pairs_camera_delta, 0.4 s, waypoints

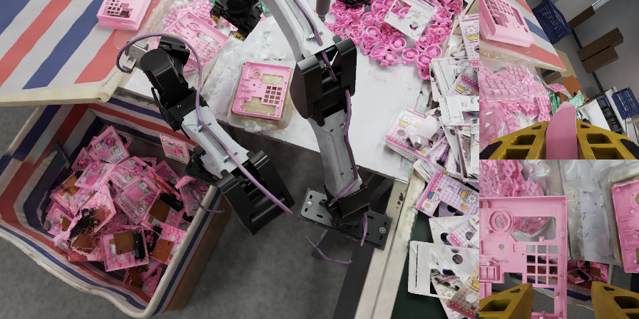R -25 -310 820, -30 17 94, 82 55 16, 40. L -173 -283 841, -18 -84 52, 40 -54 -74, 16. Camera 863, -12 -37 -92

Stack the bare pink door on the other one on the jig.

R: position x=+2 y=+1 z=+5 rotation rx=-1.3 ry=+0.3 rz=+0.4 grip=-1 | L: position x=+5 y=-15 z=-23 rotation rx=+6.9 ry=-1.2 rz=+2.1 grip=-16
